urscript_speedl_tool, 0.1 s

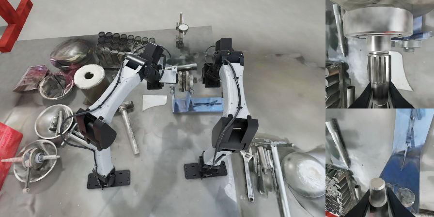R 178 641 491, -18 91 36, 1 37 -93, 16. L -20 641 487, 33 87 36, 0 38 -92, 16. Camera 873, -2 88 48, 100 2 0

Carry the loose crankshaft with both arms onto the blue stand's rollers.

speedl(in_tool([0.009, 0.027, 0.061, 0.00, 0.00, 0.00]), a=5) # right
rq_move(255) # right
speedl(in_tool([-0.023, 0.032, 0.069, 0.00, 0.00, 0.00]), a=5) # left
rq_move(255) # left
